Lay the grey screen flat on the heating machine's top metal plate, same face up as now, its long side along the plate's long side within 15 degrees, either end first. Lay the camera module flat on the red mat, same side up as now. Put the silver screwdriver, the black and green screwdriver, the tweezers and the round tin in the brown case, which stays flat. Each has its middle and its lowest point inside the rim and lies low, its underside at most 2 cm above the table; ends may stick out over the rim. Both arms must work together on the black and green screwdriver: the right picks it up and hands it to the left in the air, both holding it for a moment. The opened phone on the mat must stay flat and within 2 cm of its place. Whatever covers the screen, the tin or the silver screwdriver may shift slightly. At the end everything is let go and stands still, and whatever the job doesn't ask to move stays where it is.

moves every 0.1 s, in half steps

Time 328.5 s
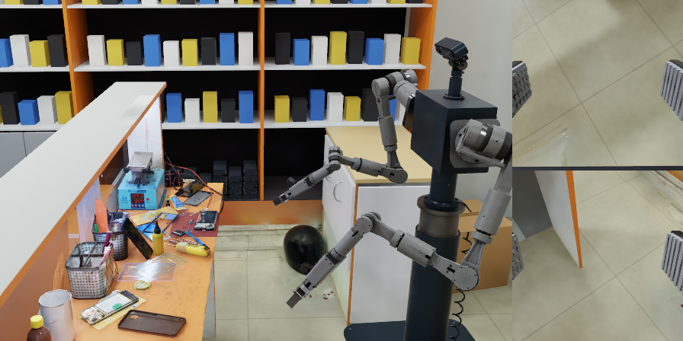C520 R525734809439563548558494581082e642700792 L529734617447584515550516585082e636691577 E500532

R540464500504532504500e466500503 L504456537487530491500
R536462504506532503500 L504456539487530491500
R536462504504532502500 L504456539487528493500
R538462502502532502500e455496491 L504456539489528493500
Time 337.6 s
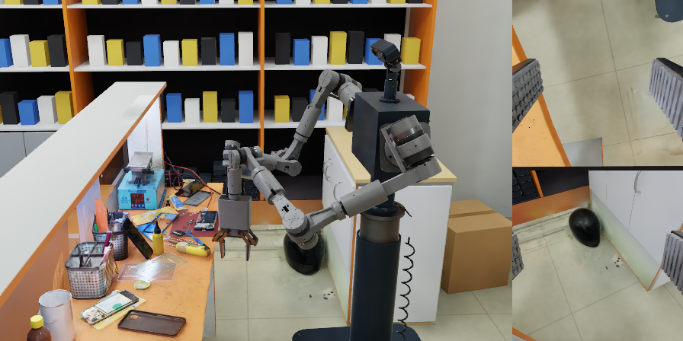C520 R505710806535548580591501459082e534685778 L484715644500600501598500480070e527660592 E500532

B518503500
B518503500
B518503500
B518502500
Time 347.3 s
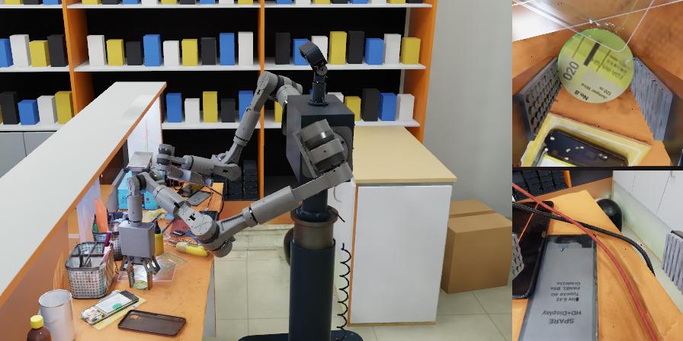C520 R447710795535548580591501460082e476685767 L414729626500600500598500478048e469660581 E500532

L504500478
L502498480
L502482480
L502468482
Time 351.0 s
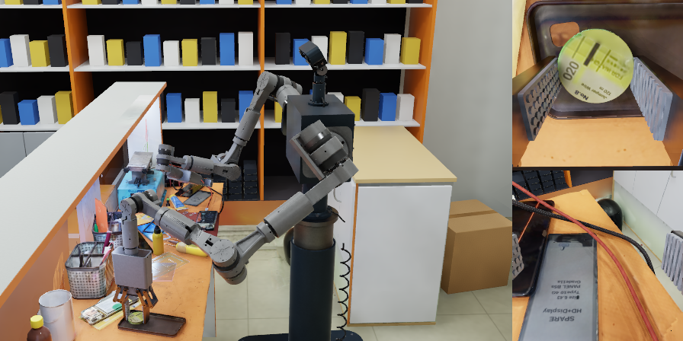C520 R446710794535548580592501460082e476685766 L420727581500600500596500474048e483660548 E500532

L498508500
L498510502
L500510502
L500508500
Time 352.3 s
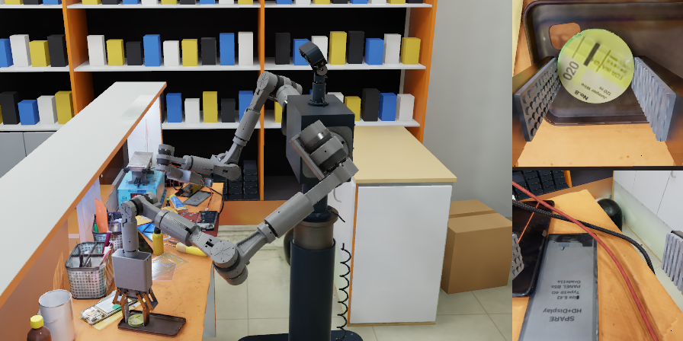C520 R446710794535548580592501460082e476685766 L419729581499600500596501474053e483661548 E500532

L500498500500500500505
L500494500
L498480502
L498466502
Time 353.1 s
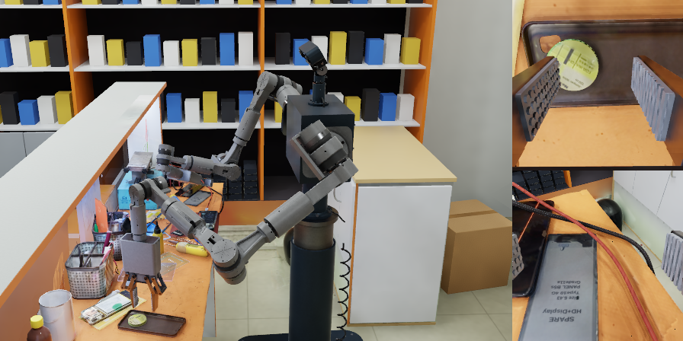C520 R446710794535548580592501460082e476685766 L427717582500600500596500473049e484658545 E500532

L522480502500500502505
L502496500500500502505
hold
hold
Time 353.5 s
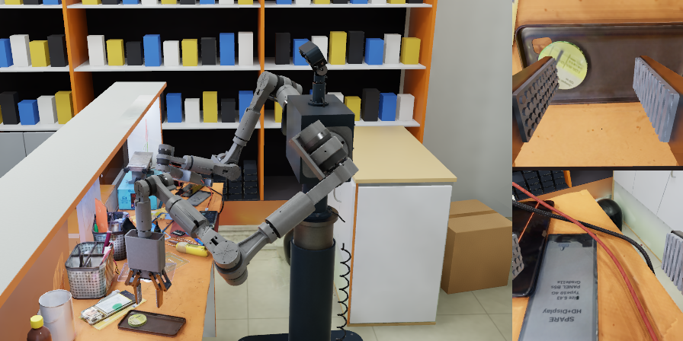C520 R446710794535548580592501460082e476685766 L429715582499600500596500474052e484658544 E500532

hold
L499500506e498500502
L496500520502500500500e491498507
L492500539504498500500e485494512
L488498557506496501500e478492520
L486498575506494501500e473490527
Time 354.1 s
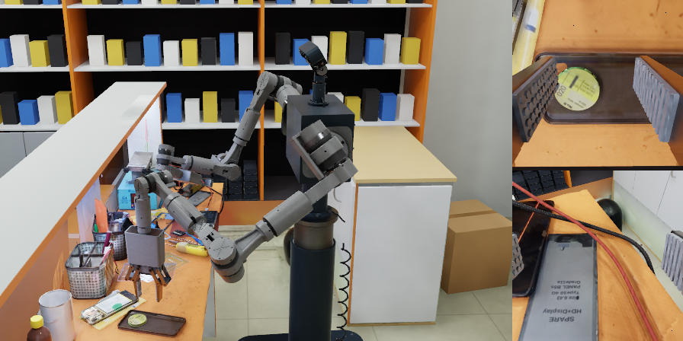C520 R446710794535548580592501460082e476685766 L427715591499600503597502477052e481657547 E500532

L486498591508492501500e466486533
L489496605508492501500e464482538
L492494614508492501500e461478544
L497494622508490501500e459474550
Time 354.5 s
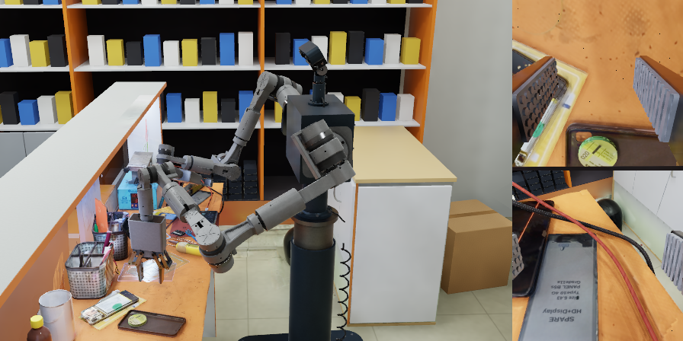C520 R446710794535548580592501460082e476685766 L425714615498599510599503485052e473653556 E500532

L504492629508488499500e458470554
L512492632508486497500e457464560
L518492633507484495500e457460564
L523494627507482495500e461456568
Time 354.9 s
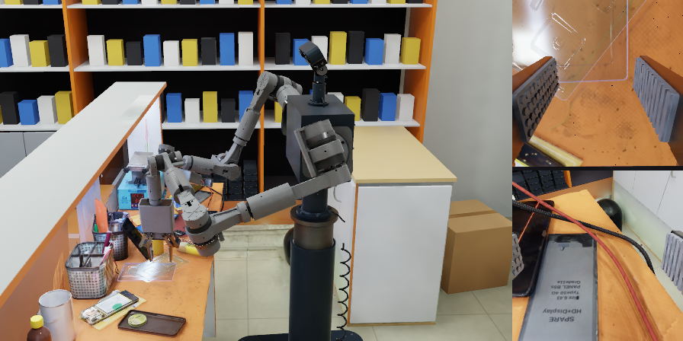C520 R446710794535548580592501460082e476685766 L428713644500599516600500498052e464645569 E500532

L527496622505480494500e463452568
L532498612501478494500e466446575
L535500604499476494500e470444577
L538502599498476496500e476442578
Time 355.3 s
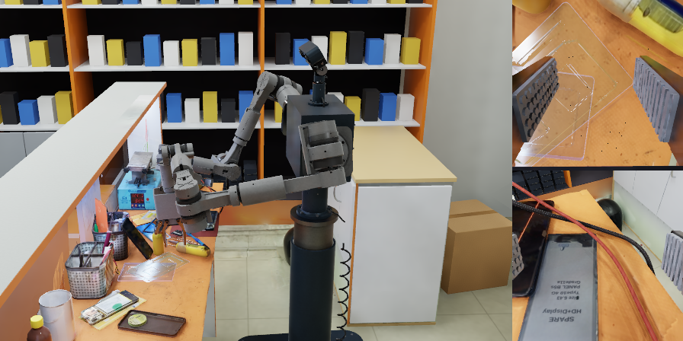C520 R446710794535548580592501460082e476685766 L436713668502598518598495517052e458634584 E500532

L535504586496474496500e482440577
L530508574494470495500e486438577
L525510565494468497500e492438576
L519510552494466499500e498440572
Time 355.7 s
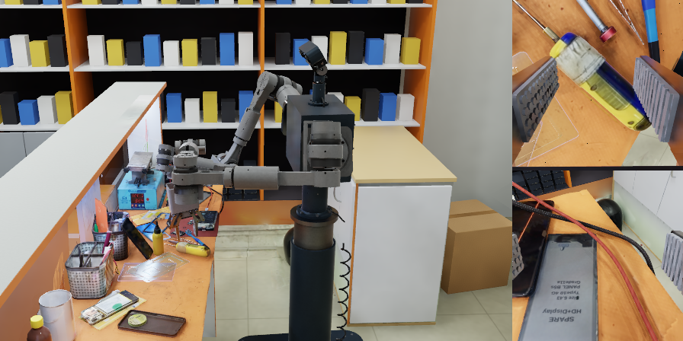C520 R446710794535548580592501460082e476685766 L443715684502599516591492541052e455621601 E500532

L512510543494466501500e503442569
L506512537494466503500e507444565
L499510530496466504500e510448561
L492508523495468506500e512452556
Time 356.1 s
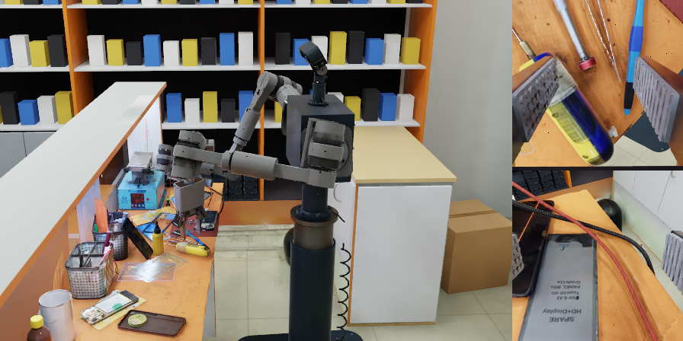C520 R446710794535548580592501460082e476685766 L444718692497599512576495565052e457610614 E500532

L486506519497468508500e515454552
L484506514499470506500e515460546
L481502508497474506500e518464542
L479500508499476506500e516472536
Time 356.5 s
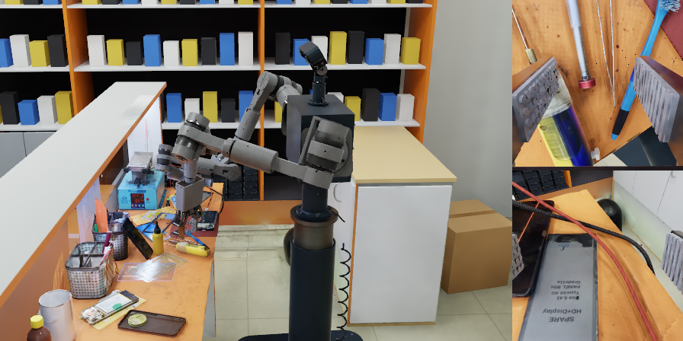C520 R446710794535548580592501460082e476685766 L441719695490599510559498580052e460602624 E500532

L479500508499480506500e515476530
L483498504499484506500e513480526
L490498503502488504500e508486515
L492500501500494502500e505492509
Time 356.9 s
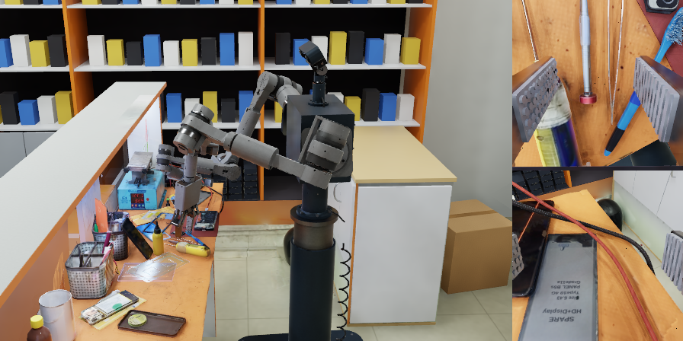C520 R446710794535548580592501460082e476685766 L438718696486599509550499587052e462598628 E500532

Le502498504
hold
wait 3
L500502500
L498506502
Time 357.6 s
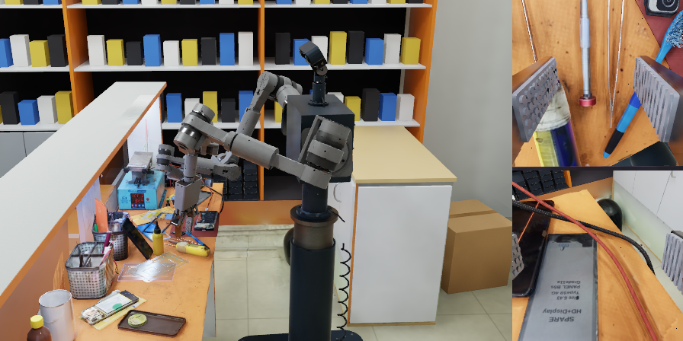C520 R446710794535548580592501460082e476685766 L437718696485599509550500587052e462598629 E500532

L498508504
L498508504
L496508504
L496508502
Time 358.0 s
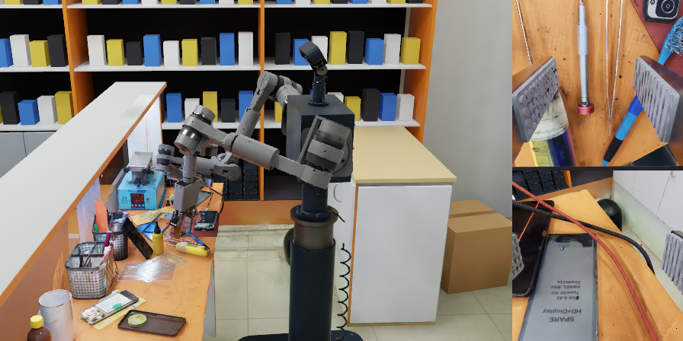C520 R446710794535548580592501460082e476685766 L436720697485598509550500587052e463599630 E500532

L498510502
L498510504
L498508504
L498508502e496518496
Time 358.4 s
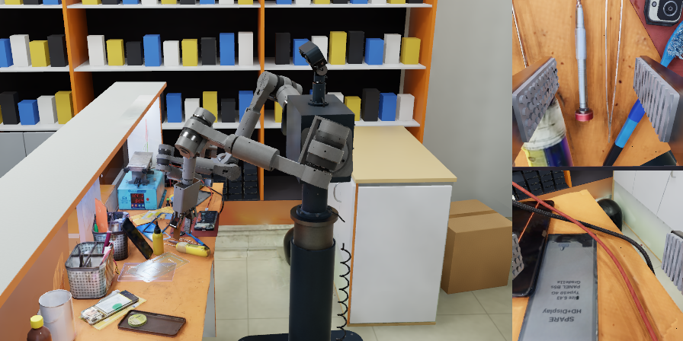C520 R446710794535548580592501460082e476685766 L436722698485599509550500587052e463601631 E500532

L496508502e497520494
L498508504
L498508504
L500510502
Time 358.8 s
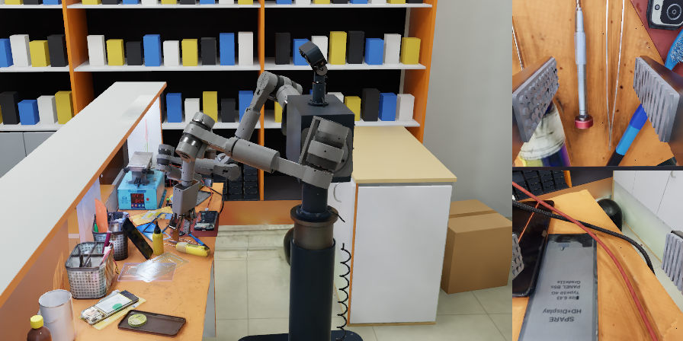C520 R446710794535548580592501460082e476685766 L435723698485599509550500587052e462604630 E500532

L500510502
L498508502
L498508500
L500510500
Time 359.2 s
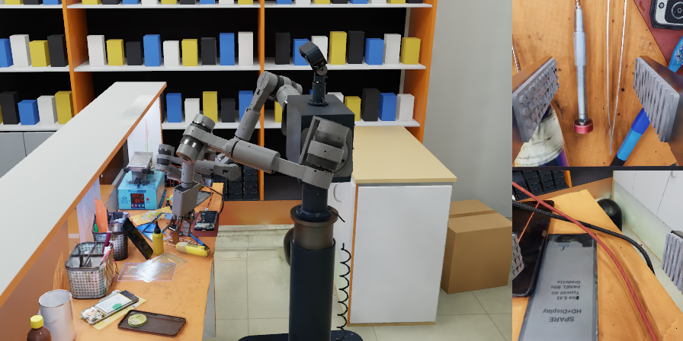C520 R446710794535548580592501460082e476685766 L435725698485599508550500587052e463606631 E500532

L500510500
L500506500
L500506500e497516494
L500508500e497518494
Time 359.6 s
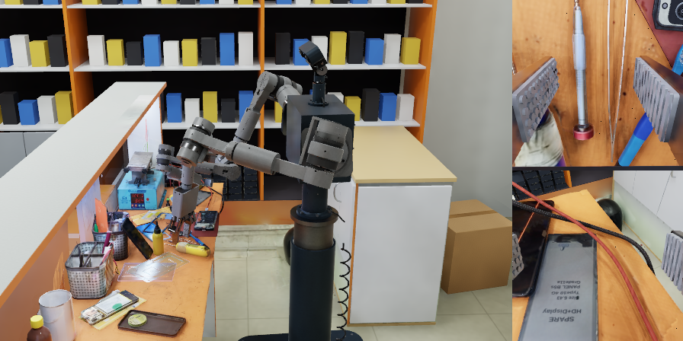C520 R446710794535548580592501460082e476685766 L435726699485599509550500587052e462608630 E500532

L502510502
L500510500
L500510500
L500508500
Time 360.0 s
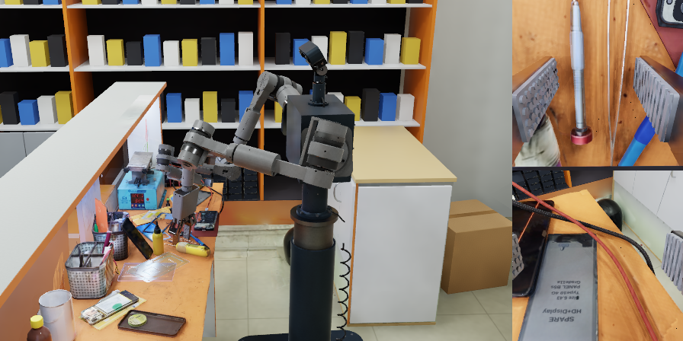C520 R446710794535548580592501460082e476685766 L435728699485599508550500587052e462610630 E500532

L500508500
L500510500
L500510500
L500500500
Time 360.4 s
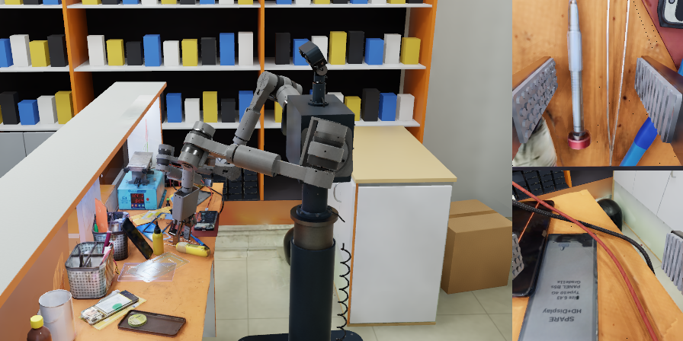C520 R446710794535548580592501460082e476685766 L435729699485599509549500587054e462611631 E500532

L500500500
L500502500
L500498500
L502496498
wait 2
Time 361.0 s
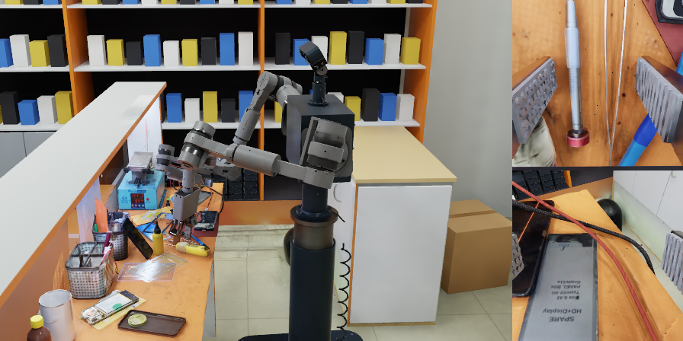C520 R446710794535548580592501460082e476685766 L435729699485599508550500587054e463610631 E500532

L500498500
L500498500500498500495
L500500500500498500495
L498500500500500500492
L498500500500500500492
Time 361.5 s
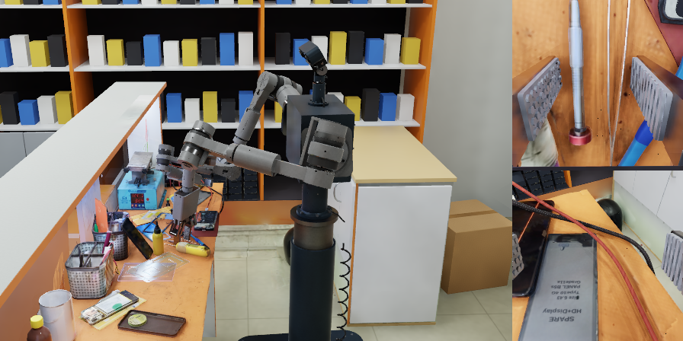C520 R446710794535548580592501460082e476685766 L435729698485599508549500587046e462610631 E500532

L500500500500500500492
L500500500500500500492
L500500502500500500492
L500500502500500500492
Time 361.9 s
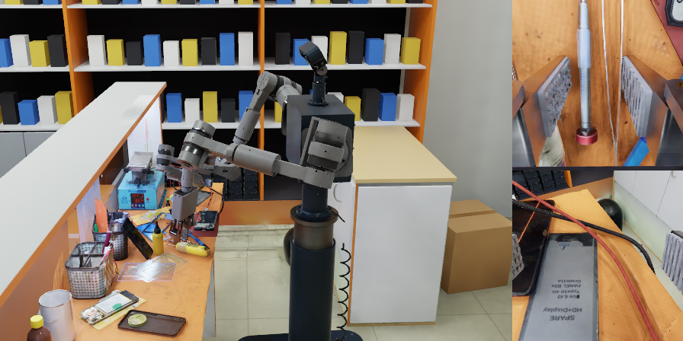C520 R446710794535548580592501460082e476685766 L434728697485599507549501587034e463610630 E500532

L502500502500500500492
L502500504502500500492
L502498502502500500492
L502500502500500500492
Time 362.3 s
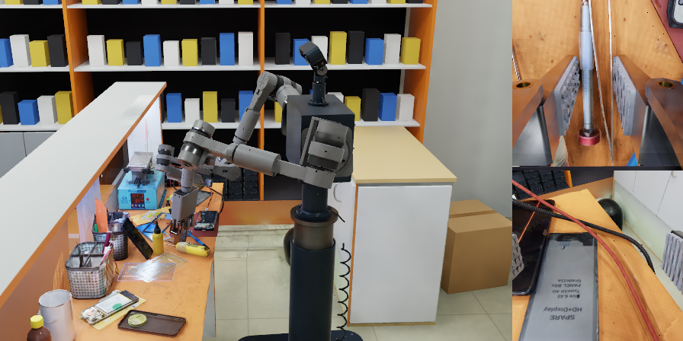C520 R446710794535548580592501460082e476685766 L434728697484598508549501587023e462610630 E500532

L502500502500500500492
L502500502500500498492
L502500502500500498492
L502500502502500500495
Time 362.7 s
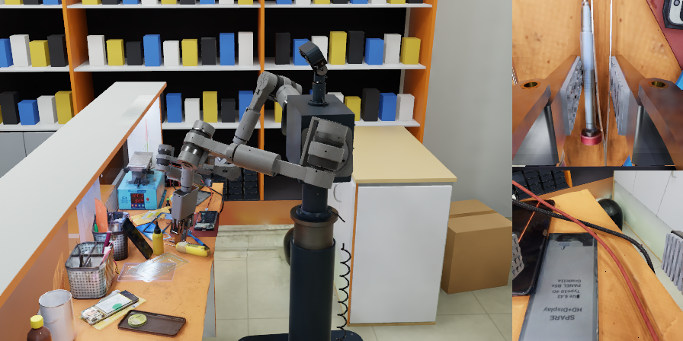C520 R446710794535548580592501460082e476685766 L434728698485599508549500587019e462610630 E500532

L502502502500500500495
L502488500500500500506
L504476500
L515464492
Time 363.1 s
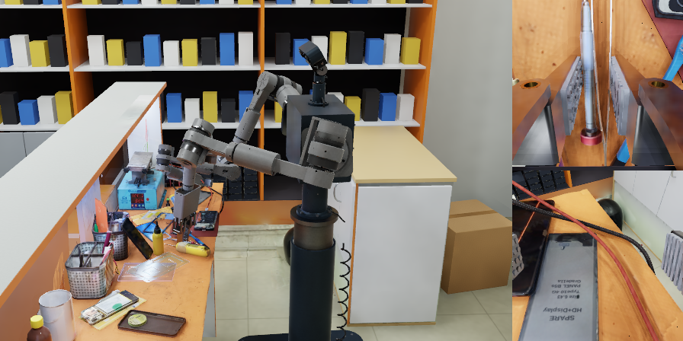C520 R446710794535548580592501460082e476685766 L437726698486599509550499587019e462607629 E500532

L526450485
L530448483
L532448481
L519470490
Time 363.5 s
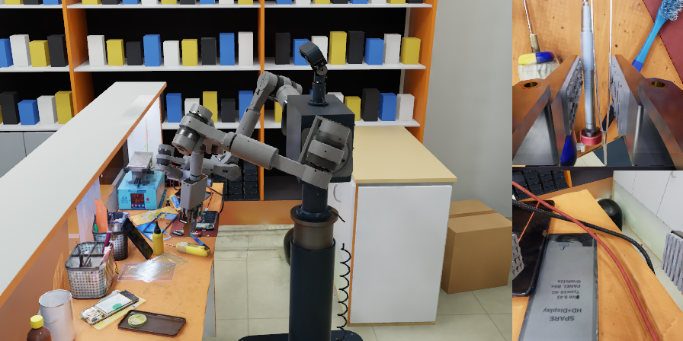C520 R446710794535548580592501460082e476685766 L443716694486599509549499587019e461597625 E500532

L504492498e497502494
Le496508496
hold
hold
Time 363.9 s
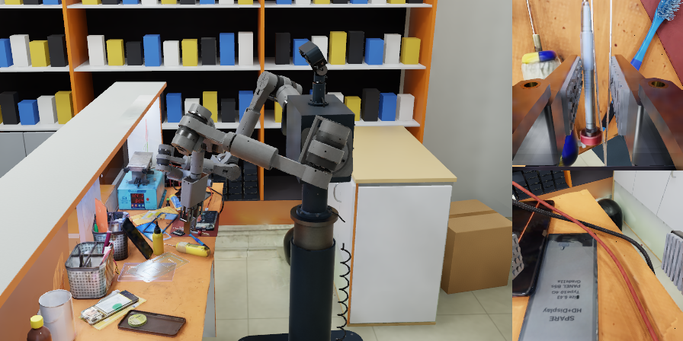C520 R446710794535548580592501460082e476685766 L443715694485599509550500587019e461597624 E500532

hold
L502502498e496506496
L513506495503502494500e488520479
L525508491505506488500e479540453
L532508483508510485500e473560431
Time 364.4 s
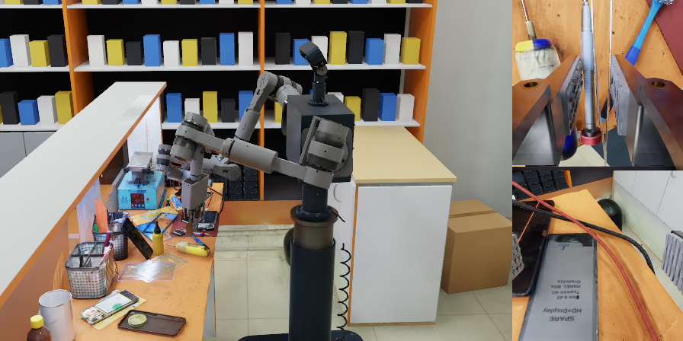C520 R446710794535548580592501460082e476685766 L446716693491599512553495585019e458603616 E500532

L531508477512510483500e474580409
L520504466516506486500e482594389
L505502448519504488500e493606373
L483500428519500494500e511614358
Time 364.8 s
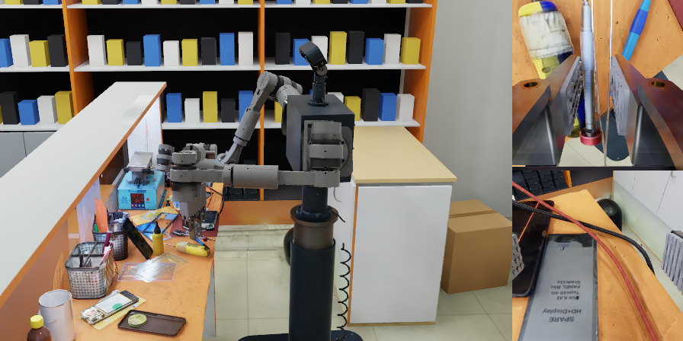C520 R446710794535548580592501460082e476685766 L448716683500597523557481580019e456623593 E500532

L464502402516494498500e532618352
L449506370512488501500e554614349
L440512339507482507500e574604349
L441516311503476510500e594590353
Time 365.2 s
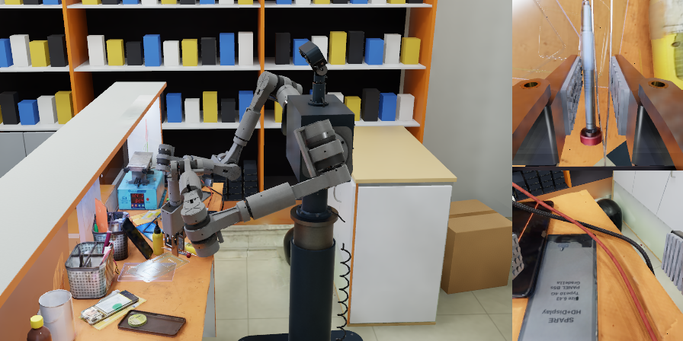C520 R446710794535548580591501460082e476685766 L436716654493595530550477583019e467645562 E500532

L450516288495474512500e605574364
L465520271487472511500e611556379
L479510277483474512500e607536396
L497506297483476508500e599524414
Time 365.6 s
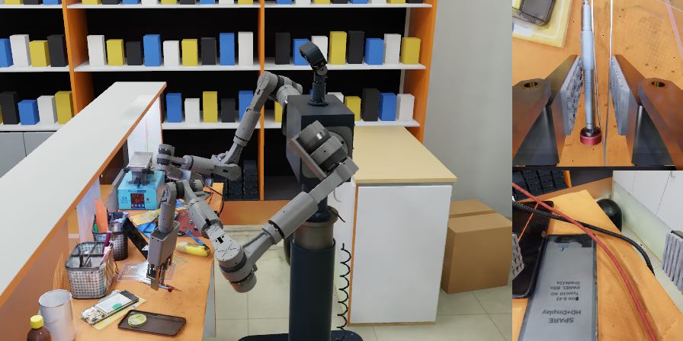C520 R446710794535548580591501460082e476685766 L429719607479596518535490593019e489656537 E500532

L506500326483480506500e583512434
L510496368485486505500e563504452
L508498424492492503500e537502474
L503500472e515500490
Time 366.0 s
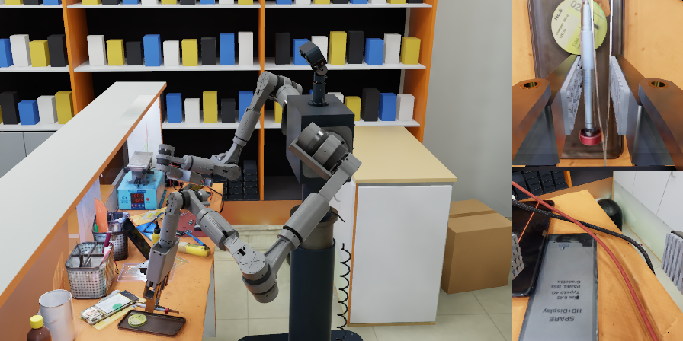C520 R446710794535548580592501460082e476685766 L430718583475597507527500596019e501657528 E500532

L503500494
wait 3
L500504498
L500508500
L500510500
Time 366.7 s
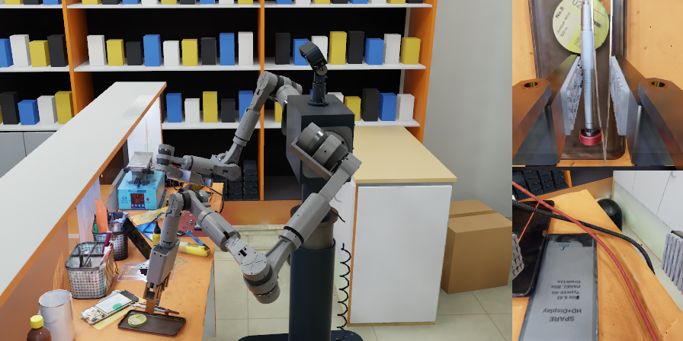C520 R446710794535548580592501460082e476685766 L430719582475597507527500596019e501658528 E500532

L500508500
L500506500
L500506500
L500508498
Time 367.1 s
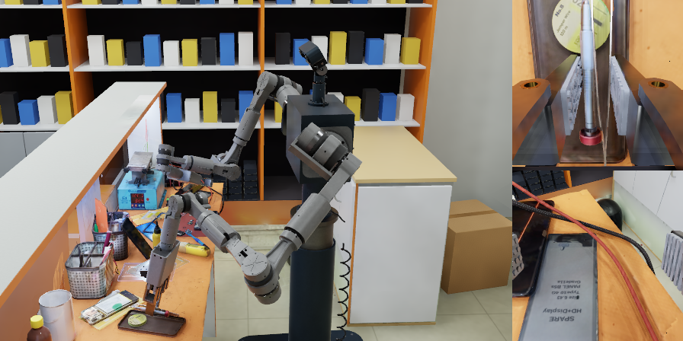C520 R446710794535548580592501460082e476685766 L430720582475597507527500596019e502658528 E500532

L502510498
L502508500
L500504500
L500506500
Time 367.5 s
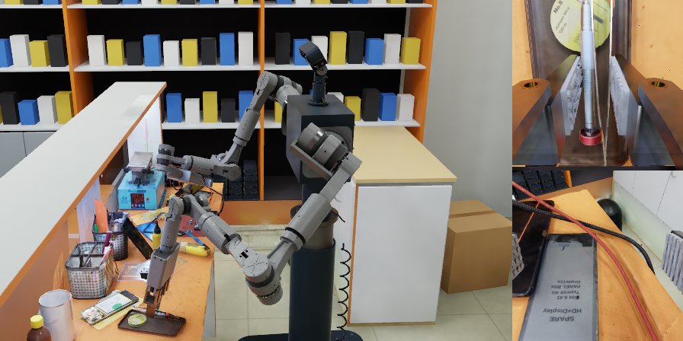C520 R446710794535548580592501460082e476685766 L430722582475597507527500596019e503659528 E500532

L500508500
L500510500
L500510500
L502506500
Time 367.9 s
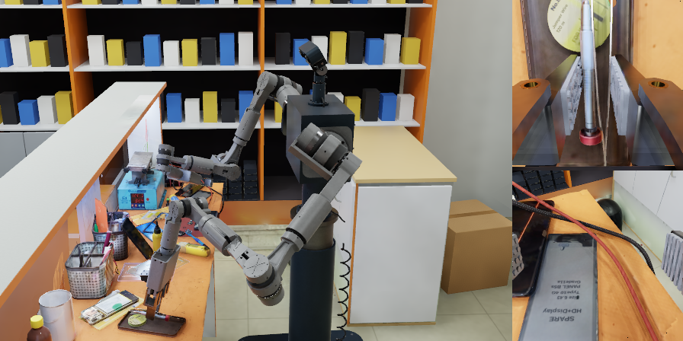C520 R446710794535548580592501460082e476685766 L430723582475597507527500596019e503659528 E500532

L502506500
L500508500
L500508500
L500508500
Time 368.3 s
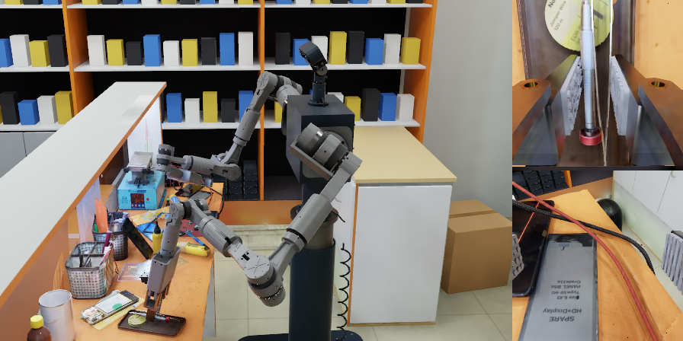C520 R446710794535548580592501460082e476685766 L430725582475597507527500596019e504660528 E500532

L500506500
Le501510506
Le501508506
hold
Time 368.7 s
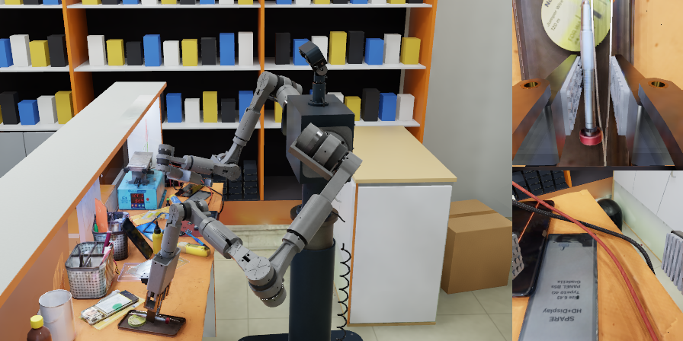C520 R446710794535548580592501460082e476685766 L430725582475596507527500596019e504661529 E500532

hold
L500500500500498500514
L500500500500498500508
L500500500500500498505
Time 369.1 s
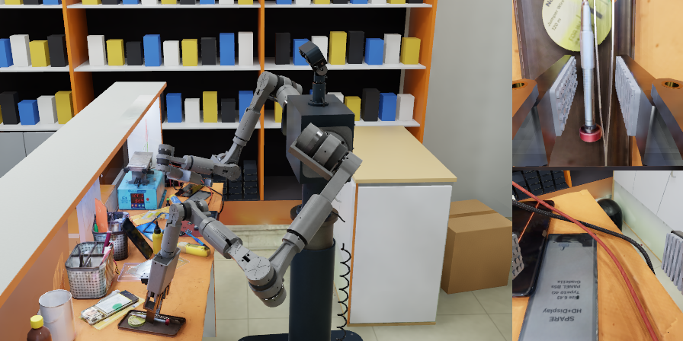C520 R446710794535548580592501460082e476685766 L430726582475597507526500596027e504661529 E500532

hold
hold
hold
L502482500
L504462500
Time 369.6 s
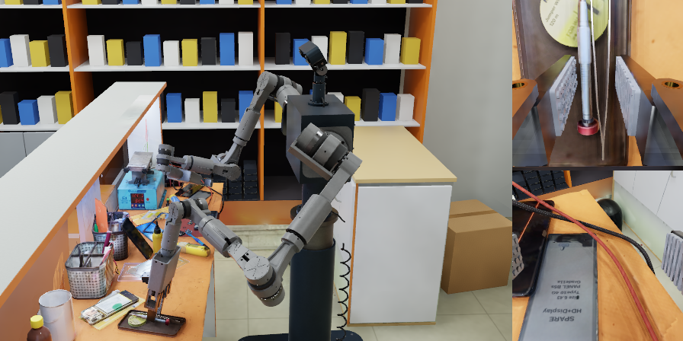C520 R446710794535548580592501460082e476685766 L431723582476597507526499596027e503661529 E500532

L510450503500500502507
L518444502500500502507
L512468501500500500506
L500492500
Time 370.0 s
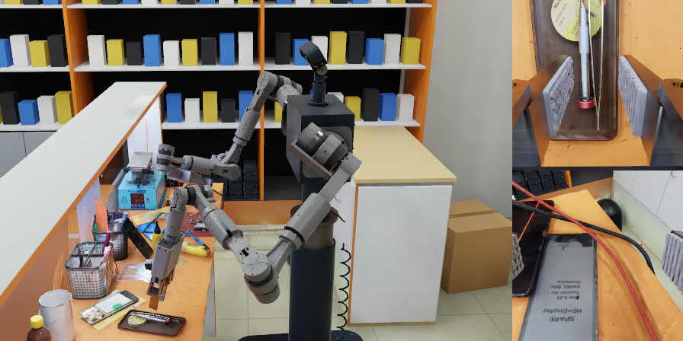C520 R446710794535548580592501460082e476685766 L433715583475597507526500597032e502658527 E500532

hold
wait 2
R489512507e498500498
R468544517e493494491
R462572520500502500500e490490485
